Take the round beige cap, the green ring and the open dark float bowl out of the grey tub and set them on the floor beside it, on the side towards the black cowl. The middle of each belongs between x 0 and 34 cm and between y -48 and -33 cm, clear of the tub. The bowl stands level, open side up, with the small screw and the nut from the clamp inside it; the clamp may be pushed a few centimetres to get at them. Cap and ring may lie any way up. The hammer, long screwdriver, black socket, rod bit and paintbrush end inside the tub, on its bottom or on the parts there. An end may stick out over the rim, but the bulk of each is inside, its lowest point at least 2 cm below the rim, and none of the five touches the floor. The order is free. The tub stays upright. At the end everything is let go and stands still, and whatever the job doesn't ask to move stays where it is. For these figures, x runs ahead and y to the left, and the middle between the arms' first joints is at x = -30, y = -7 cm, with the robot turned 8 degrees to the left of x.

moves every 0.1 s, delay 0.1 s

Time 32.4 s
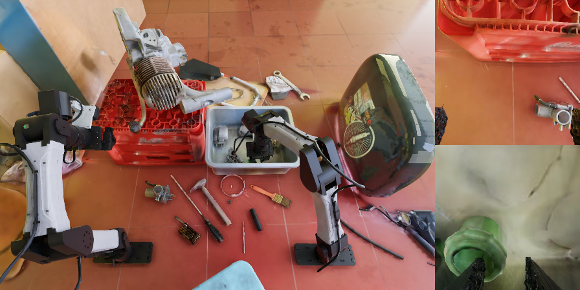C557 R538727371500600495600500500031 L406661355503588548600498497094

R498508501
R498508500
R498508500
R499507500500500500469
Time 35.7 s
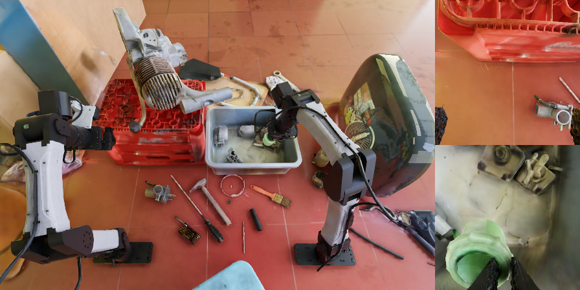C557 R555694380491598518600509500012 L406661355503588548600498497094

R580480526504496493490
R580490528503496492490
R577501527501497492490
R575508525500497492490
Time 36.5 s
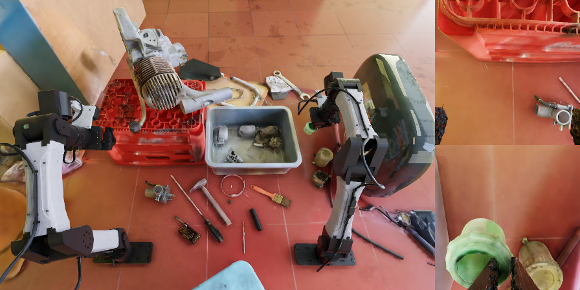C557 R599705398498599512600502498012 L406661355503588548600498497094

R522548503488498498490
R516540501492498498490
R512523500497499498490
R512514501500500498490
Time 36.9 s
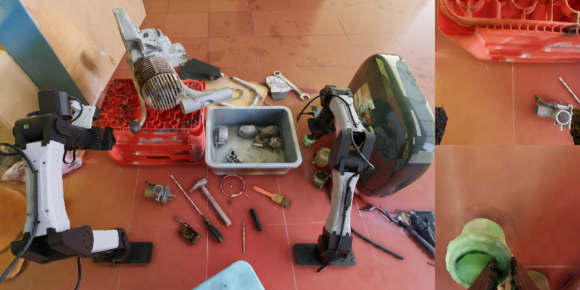C557 R603726399497600496600503498012 L406661355503588548600498497094

R512508501500500498490
R512505500
R512504499
R512503498
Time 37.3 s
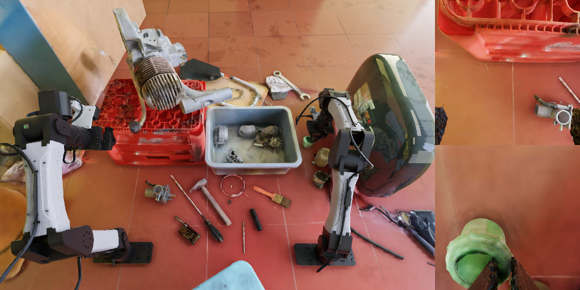C557 R603729398497600495600503499012 L406661355503588548600498497094

R511503498
R511503498
R511503498
R511503498
R511503498
R511503498
R511503498
R511503498
R511503498
R512503498
R512503498
R506502498
R501502499
R502502499499500498518
R504502499499500498518
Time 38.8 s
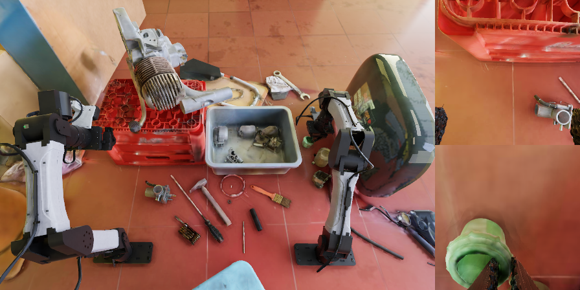C557 R603729398497600495600503499013 L406661355503588548600498497094

R504493496498500498515
R504480493497500498500
R503457495501500498500
R503437497505501497500
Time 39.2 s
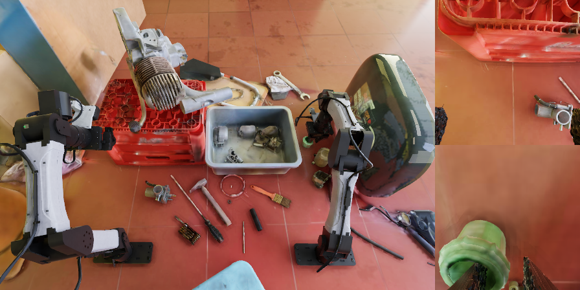C557 R604730399497600495600503499029 L406661355503588548600498497094

R496421489510501497500
R489408481514502497500
R476405463515503497500
R467410453515503498500
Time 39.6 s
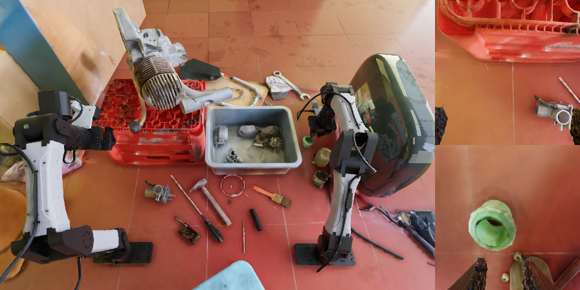C557 R601716396497600501600503499029 L406661355503588548600498497094

R460433443512504499500
R458453442510504500500
R457470441508506501500
R457476442508506501500
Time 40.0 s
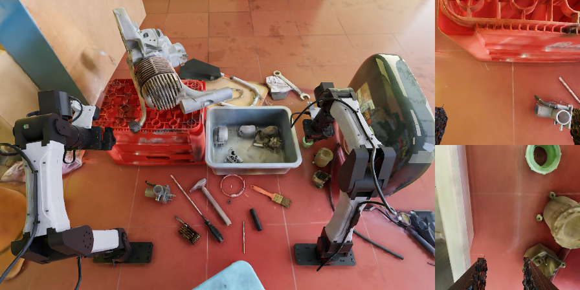C557 R585700376497600506600503500029 L406661355503588548600498497094

R457477442509507502500
R458477443510508503500
R458478443509509503500
R459479442508509504500
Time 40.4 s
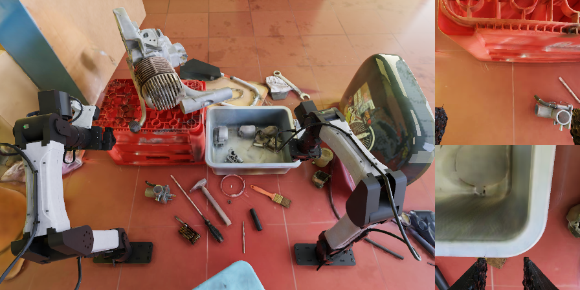C557 R568699355495600507600505500029 L406661355503588548600498497094

R459482442507510504500
R460483441506511504500
R460484443506511505500
R460484443505512505500
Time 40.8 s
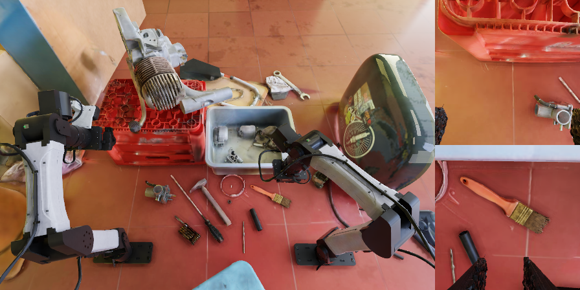C557 R551698334492599508600508501029 L406661355503588548600498497094

R459488445505512506500
R457491446504512507500
R458502450503511506505
R457512454503510505505
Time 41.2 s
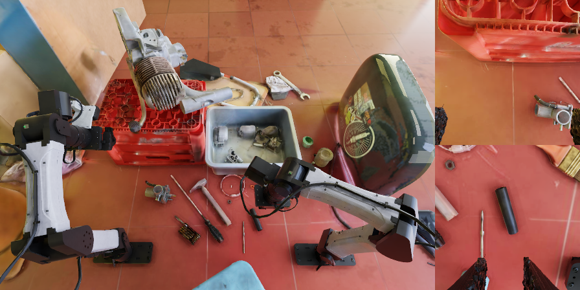C557 R534699313490599507599510501030 L406661355503588548600498497094

R461533465502509500500
R465548474502508496500
R475552490503507496500
R483549499504506497500
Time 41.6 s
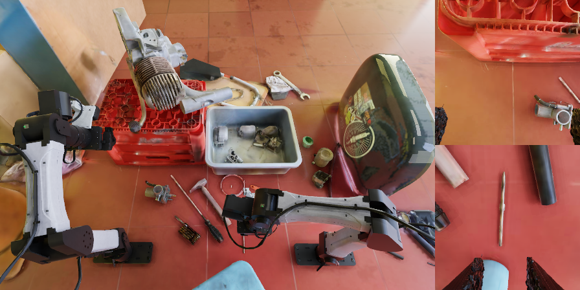C557 R523713298497600504600503500033 L406661355503588548600498497094

R491533507505505500500
R495521509505503501500
R495506509505502503500
R495497508505502503500
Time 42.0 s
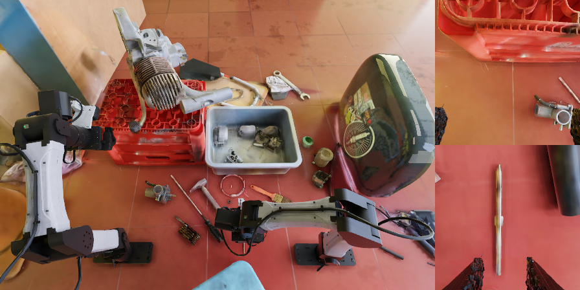C557 R522728296503600503600498497033 L406661355503588548600498497094

R496492508504502502500
R498491508504501501500
R499491507504501501500
R499491507504501501500
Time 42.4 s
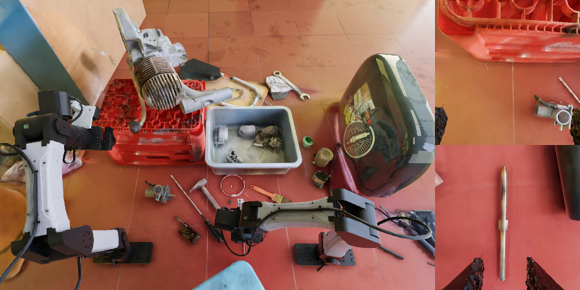C557 R521729297501600504600499497033 L406661355503588548600498497094

R499491507504501501500
R498491505503501501500
R498492503
R498492502
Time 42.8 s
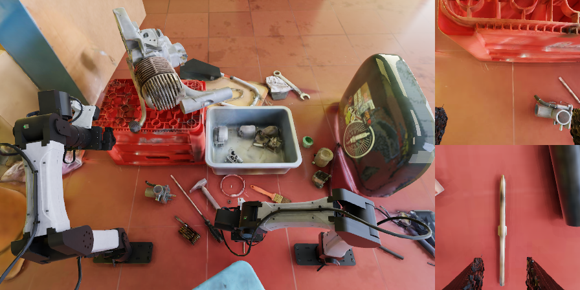C557 R521728298502600507600499496033 L406661355503588548600498497094

R500494501
R501495500
R501496500
R500498500
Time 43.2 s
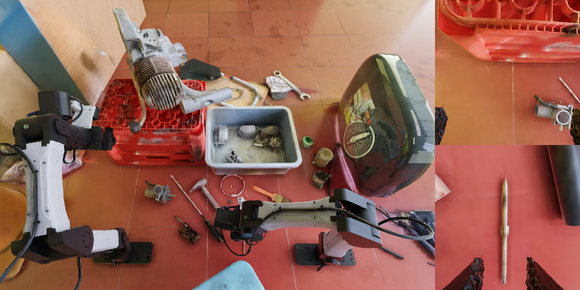C557 R521727298501600508600499496033 L406661355503588548600498497094

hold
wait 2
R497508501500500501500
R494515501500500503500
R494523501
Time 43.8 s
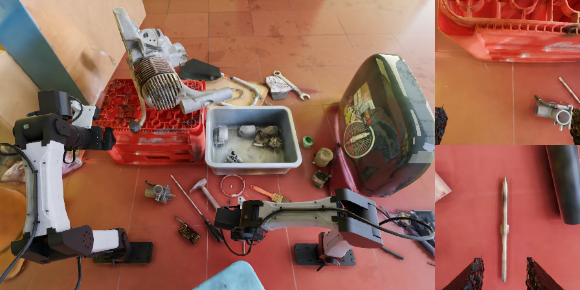C557 R521727298500600508600500496033 L406661355503588548600498497094

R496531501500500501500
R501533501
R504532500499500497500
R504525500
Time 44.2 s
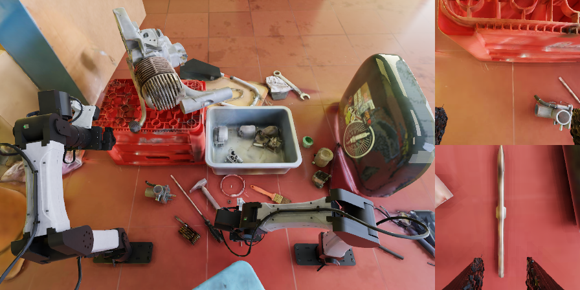C557 R520731299499600508600502496033 L406661355503588548600498497094

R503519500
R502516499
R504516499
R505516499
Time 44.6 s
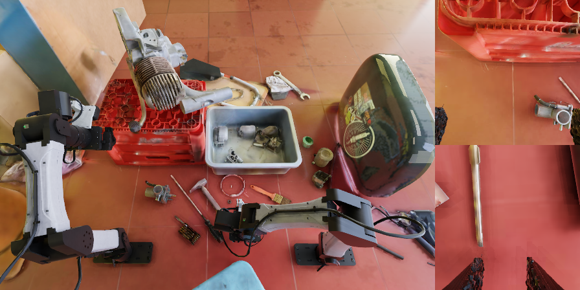C557 R519733299498600508600502496033 L406661355503588548600498497094

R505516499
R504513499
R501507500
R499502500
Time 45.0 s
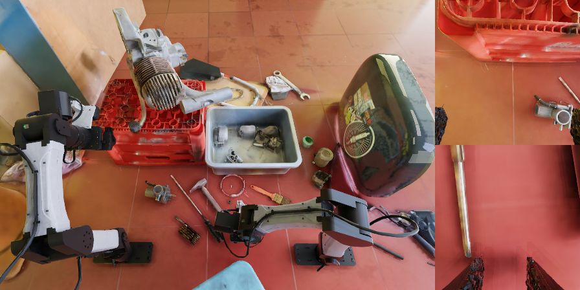C557 R520736299501600508600499496033 L406661355503588548600498497094

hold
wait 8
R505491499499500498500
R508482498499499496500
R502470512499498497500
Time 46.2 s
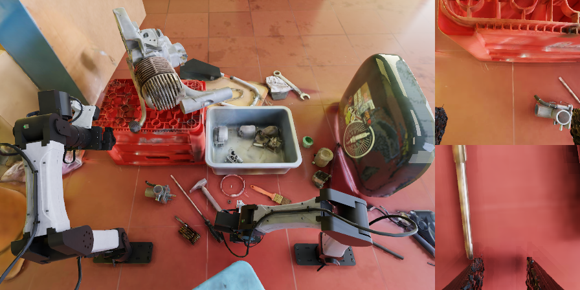C557 R521736299501600507600499495033 L406661355503588548600498497094

R492457526500497500500
R479463544501498504500
R477476553501497504500
R486495540501498501500
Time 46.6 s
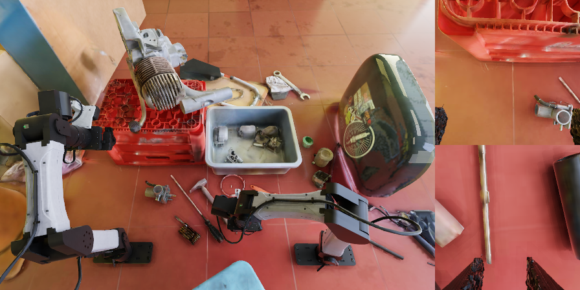C557 R517728308500600507600501494033 L406661355503588548600498497094

R493509526500498498500
R496506509500497499500
R492499504501497501500
R489494503501498503500
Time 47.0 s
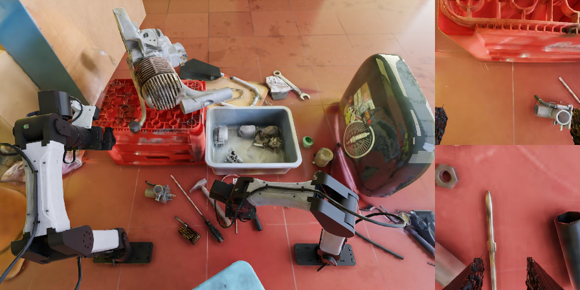C557 R518731316503600506600497493033 L406661355503588548600498497094

R489494503501498503500
R490494503502498503500
R489494504502499503500
R491495503502499503500
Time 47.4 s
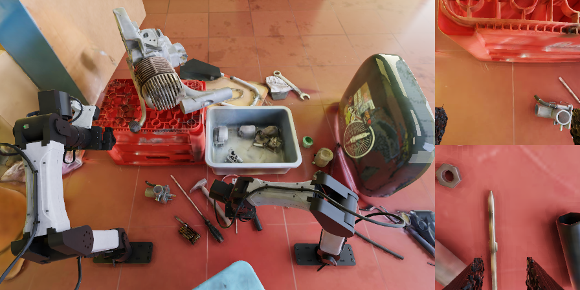C557 R517731317503600506600497494033 L406661355503588548600498497094

R493496502
R497499501
R498499501
R498499501
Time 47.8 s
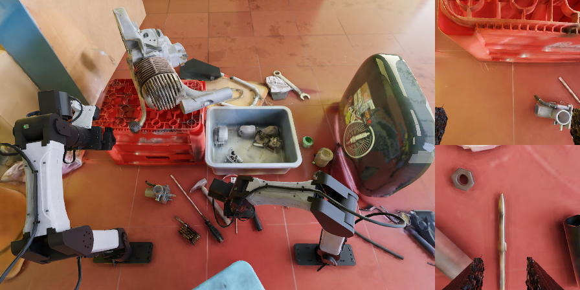C557 R516730317501600507600499495033 L406661355503588548600498497094

hold
hold
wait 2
R499506501
R496512502501500501500
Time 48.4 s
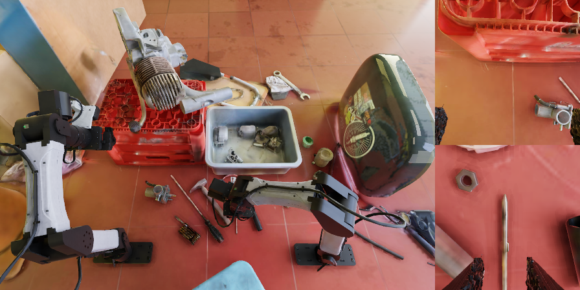C557 R515729318500600507600500495033 L406661355503588548600498497094

R497518502
R500523501
R506522499
R510521497499500497500
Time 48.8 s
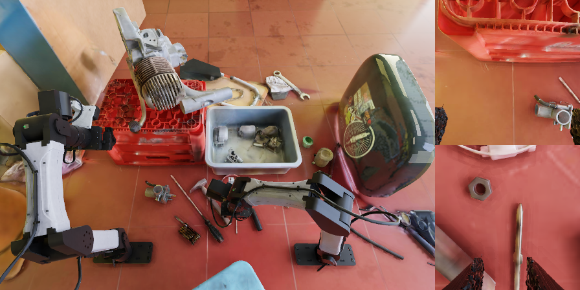C557 R512733319498600508600503495033 L406661355503588548600498497094

R509515497499500497500
R508511497499500497500
R509509497499500497500
R510508497499500497500
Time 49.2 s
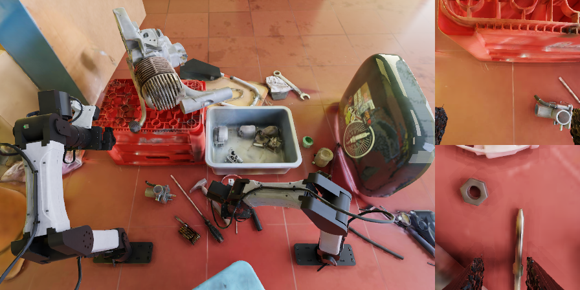C557 R513735319498600508600503495033 L406661355503588548600498497094

R510508497499500497500
R510508497499500497500
R509506497499500497500
R505504498
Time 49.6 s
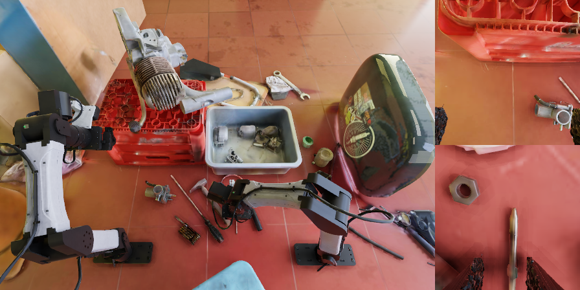C557 R514737318499600508600501495033 L406661355503588548600498497094

R503502499
R502501500
R502501500
R502501500
R502501500
R502501500
R502501500
R502501500
R502501499
R502501499
R502501499500500499467
R502501500500500499467
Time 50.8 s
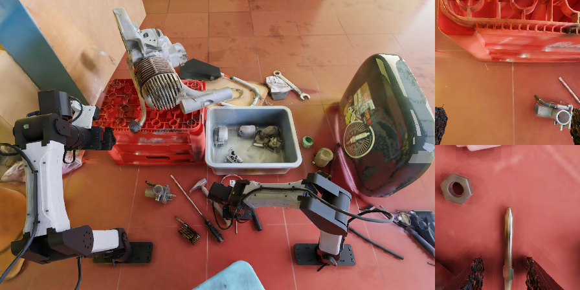C557 R514737318500600508600501495024 L406661355503588548600498497094

R502501499499500499487
R502501499499500499495
R502501499499500499495
R502501498499500499495
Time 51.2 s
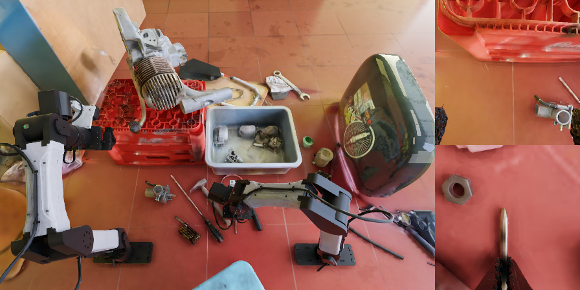C557 R514737318500600508600501495007 L406661355503588548600498497094

R505492497499500498495
R509483495498499496495
R511462496498497496495
R509442497498494497495
R501417506500489503495
R496401513502484508495
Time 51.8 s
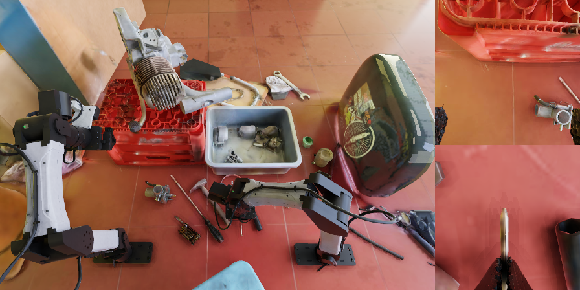C557 R518732316508600504600492499007 L406661355503588548600498497094

R501400528503481509495
R509408539503478508495
R515427553502476505495
R517439561502474504495
